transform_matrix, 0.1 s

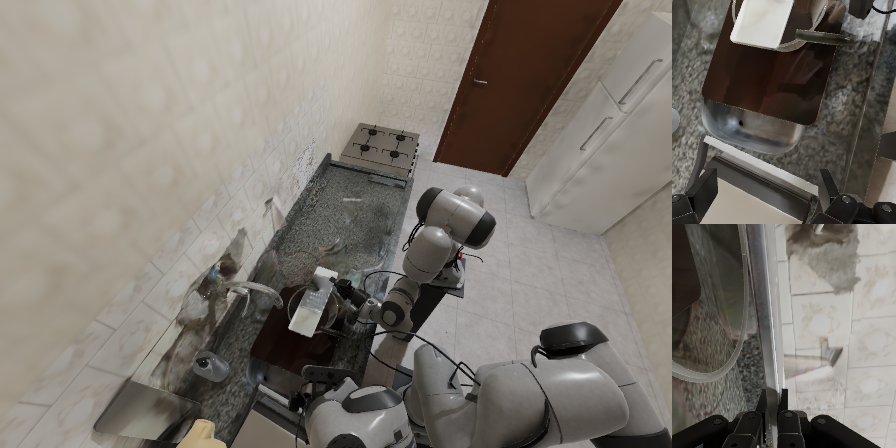R 416 -4 147, 96 -28 -1, -1 -7 100, 10. L 313 413 313, 30 -25 -92, -93 -28 -23, 80. Camera 232 484 1150, 21 -60 -77, -94 -34 1
right matrix: 0.281 -0.013 0.959 0.416 0.957 -0.069 -0.282 -0.004 0.069 0.998 -0.007 0.147; gripper: 0.010
left matrix: 0.201 -0.932 0.303 0.313 -0.925 -0.282 -0.253 0.413 0.321 -0.229 -0.919 0.313; gripper: 0.080

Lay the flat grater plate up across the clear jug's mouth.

right matrix: 0.283 -0.027 0.959 0.417 0.957 -0.057 -0.284 0.003 0.062 0.998 0.010 0.129; gripper: 0.000
